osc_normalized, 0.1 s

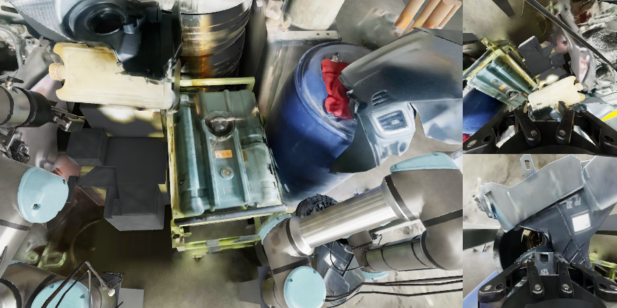R 221 -657 548, 1 1 -100, -33 94 1, 44. L 434 308 1117, 54 -13 -83, 47 86 17, 74. Camera 12 -9 1707, 46 -14 -88, -6 -99 12

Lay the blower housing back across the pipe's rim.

[0.000, 0.000, 0.000, 0.000, 0.000, 0.000, -0.70, 0.000, 0.000, 0.000, 0.000, 0.000, 0.000, -0.70]
